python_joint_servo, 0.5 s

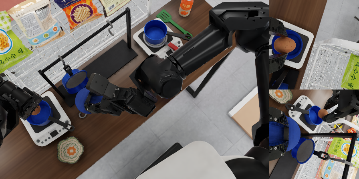R joints 95 -136 -78 -126 -116 15 -56, 465 -1 184, 62 34 -71, 48 -88 0, 32. L joints 89 148 77 -71 160 32 68, 583 166 145, 24 7 -97, 26 -97 -1, 39. Camera 174 47 1040, 24 -21 -95, -66 -75 0
right.servo_j([1.658, -2.366, -1.358, -2.201, -2.017, 0.269, -0.971])
right.gripper.move(0.032)
left.servo_j([1.553, 2.580, 1.343, -1.247, 2.796, 0.564, 1.182])
left.gripper.move(0.039)

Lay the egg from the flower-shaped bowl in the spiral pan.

right.gripper.move(0.000)
left.servo_j([1.608, 2.603, 1.319, -1.202, 2.737, 0.551, 1.108])
left.gripper.move(0.035)
